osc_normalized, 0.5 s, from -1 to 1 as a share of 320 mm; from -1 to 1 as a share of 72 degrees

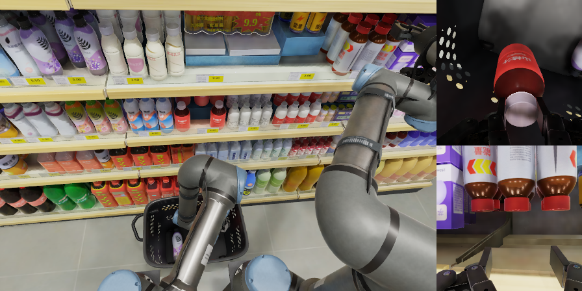R 547 -634 244, 96 -17 -25, 17 99 0, 63. L 391 -105 -802, 21 10 -97, -38 92 1, 33. Camera -80 5 619, 55 -12 -82, -11 -99 7

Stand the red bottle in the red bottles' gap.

[0.000, 0.000, 0.000, 0.000, 0.000, 0.000, -0.43, -0.005, -0.017, 0.364, 0.045, -0.088, -0.061, 1.00]
